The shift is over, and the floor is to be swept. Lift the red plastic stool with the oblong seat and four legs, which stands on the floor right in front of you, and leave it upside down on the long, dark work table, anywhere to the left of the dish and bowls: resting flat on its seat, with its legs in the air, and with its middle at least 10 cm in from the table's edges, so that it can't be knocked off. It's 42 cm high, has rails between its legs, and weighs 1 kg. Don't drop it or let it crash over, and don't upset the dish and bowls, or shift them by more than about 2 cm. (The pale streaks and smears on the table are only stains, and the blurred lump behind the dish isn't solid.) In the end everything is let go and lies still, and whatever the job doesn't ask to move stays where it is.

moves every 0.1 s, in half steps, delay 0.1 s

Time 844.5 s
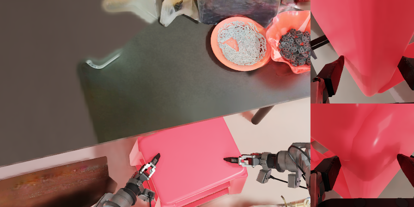C571 R560844316423561519436428474078e608730248 L496846319547543577451585483068e434747204

R500504498
R498504498
R498504498
R500504498
R500504498
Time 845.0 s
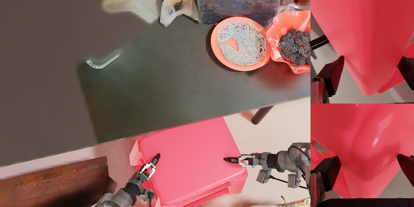C571 R560844316423561519436428474078e609730247 L496846319547543577451585483068e433746204

R488492497 L488488499
R476480495500502498490 L476476499
R455476488500504500490 L458472500500504500490
R443476483502506502490 L448472504502508500490
R441480475502512502490 L446474506504512500490
R448484464502514502490 L454480502504516498490
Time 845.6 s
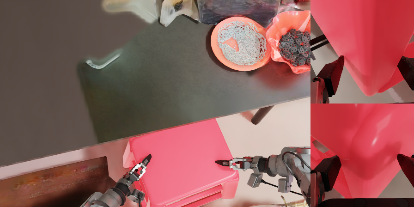C571 R550841312425563522434428478078e614729238 L487844318549545575449584482068e426744202

R462490452502516502490 L470488497504520498490
R474494453502516502490 L482492497504518498490
R486496465502512502490 L492492500502512498490
R491498474502510502490 L500494500502510498490
R495498478502510500490 L504494502504510498490
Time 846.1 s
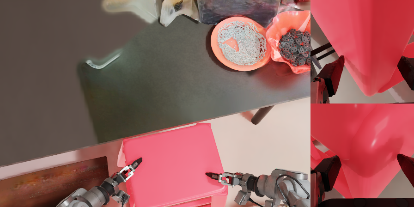C571 R543841302429562532431428486078e618730222 L481844315559545567448585489068e419741206

R495498476500510500490 L504496502504510498490
R497498480500508502490 L504496502502508498490
R498496490e506494492 L506492504502506498490
R498498496e504496500 L504494506
R498502496502502500490 L504498504502504498490
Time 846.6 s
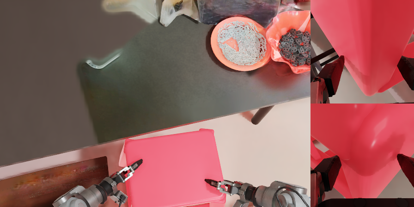C571 R543843296431562537431429491078e619729216 L481845315563544564447585493068e418741210

R498506496 L504502504
R498508494502504502490 L504504504502504500490
R500510492 L506506502
R500508492 L506504500
R500504494 L506502498
